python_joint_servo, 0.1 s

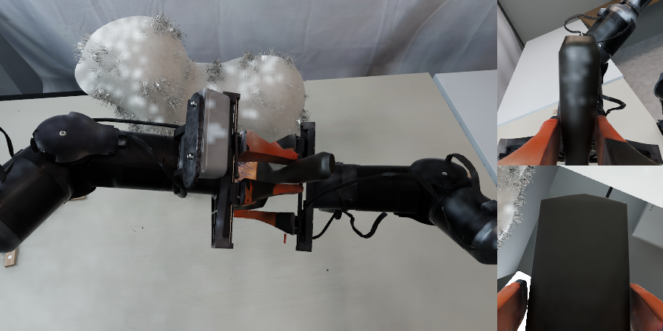R joints 12 72 -41 92 62 46, 240 -53 295, 28 94 -19, -91 19 -37, 68. L joints -27 89 -75 -82 59 113, 204 -84 372, -8 -97 -22, -92 15 -37, 23. Camera 1 0 701, 55 -11 -83, -14 -99 3
right.servo_j([0.202, 1.263, -0.717, 1.601, 1.090, 0.799])
right.gripper.move(0.068)
left.servo_j([-0.480, 1.552, -1.317, -1.427, 1.025, 1.976])
left.gripper.move(0.023)

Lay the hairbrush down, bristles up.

right.gripper.move(0.100)
left.gripper.move(0.000)
